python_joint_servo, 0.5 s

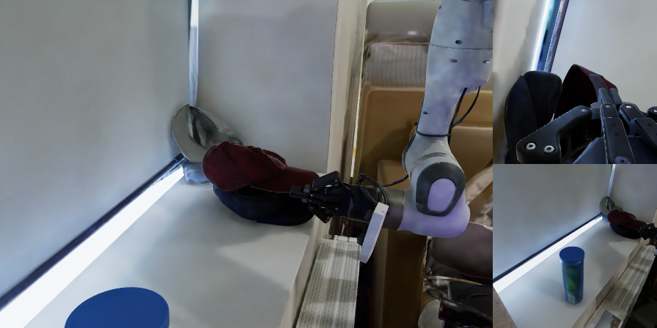R joints -53 47 -4 -126 114 83 -99, 500 -307 96, 97 19 12, -16 25 96, 3. Camera 313 509 420, 33 -89 -30, -94 -35 0
arm.servo_j([-0.930, 0.825, -0.067, -2.203, 1.996, 1.454, -1.731])
arm.gripper.move(0.003)

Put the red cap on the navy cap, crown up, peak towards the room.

arm.servo_j([-0.926, 0.862, -0.058, -2.195, 2.030, 1.467, -1.750])
arm.gripper.move(0.000)
